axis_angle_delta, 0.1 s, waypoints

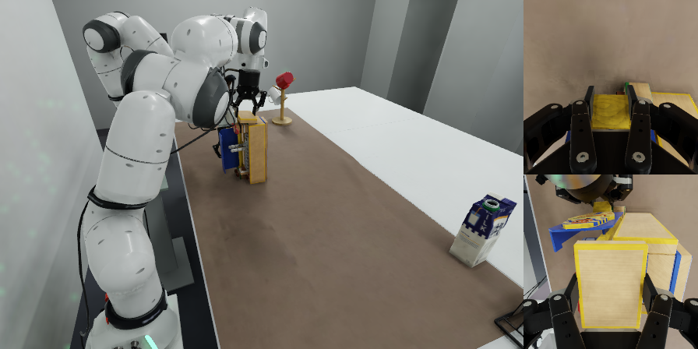R 417 75 278, -14 0 -99, 99 -2 -14, 64. L 365 146 41, 0 -34 -94, 100 4 -1, 39. Camera 146 -903 647, 28 80 -53, 95 -33 0

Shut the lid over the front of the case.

right position: -0.3 -0.3 -0.5; rotation: 0.03 -0.69 0.72 0.8; gripper: 2.4
left position: 0.0 0.1 0.0; rotation: -0.98 0.14 0.14 0.3; gripper: 0.0
